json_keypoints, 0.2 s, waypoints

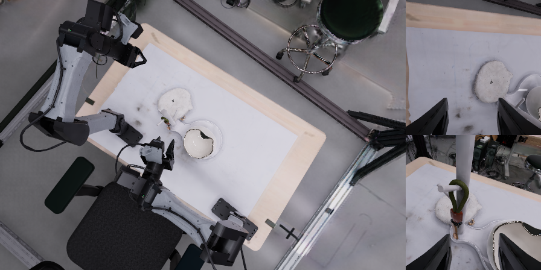R 80 88 192, 83 34 -44, 44 -89 14, 49. L 251 339 239, 38 -25 -89, 7 -95 30, 51. Camera 115 -56 1008, 8 7 -99, 62 -79 0
{"right": {"points": [-19.8, 47.4, 244.9, 65.0, 119.1, 187.6, 95.2, 57.6, 197.3]}, "left": {"points": [204.8, 369.4, 345.9, 253.2, 305.6, 249.8, 248.5, 372.8, 228.8]}}

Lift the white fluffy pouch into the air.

{"right": {"points": [6.4, 22.6, 258.5, 71.9, 94.7, 180.1, 114.2, 42.0, 198.3]}, "left": {"points": [195.7, 371.3, 325.5, 245.3, 295.6, 239.2, 241.0, 358.8, 209.7]}}
